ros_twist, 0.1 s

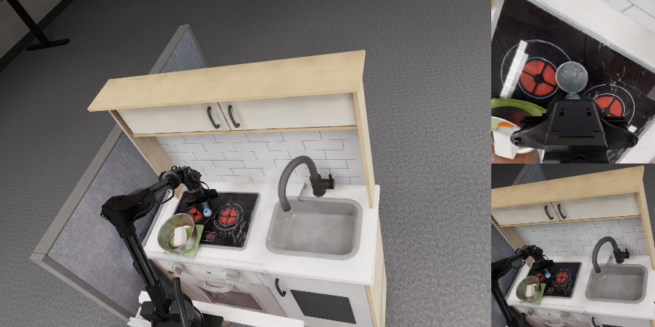R 333 70 110, -1 0 -100, 49 -87 -1, 20. Camera -187 -507 952, 58 42 -70, 28 -91 -31

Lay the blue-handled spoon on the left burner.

twist: {linear: {x: -0.011, y: 0.103, z: 0.005}, angular: {x: 0.01, y: 0.01, z: 0.06}}
gripper: {position: 0.003}
